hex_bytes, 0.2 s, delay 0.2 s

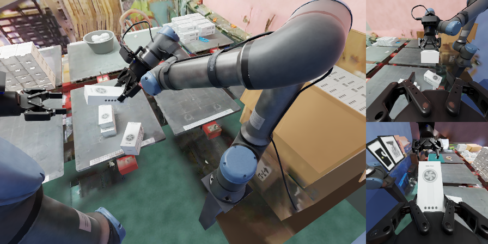R -263 449 520, -71 57 -41, -50 1 87, 68. L -415 411 431, 76 44 48, 54 0 -84, 85. Camera 753, 0 77 64, 100 0 0

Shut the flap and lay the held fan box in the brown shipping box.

7957A952D7247C58F2AC47FF80171D800800800011
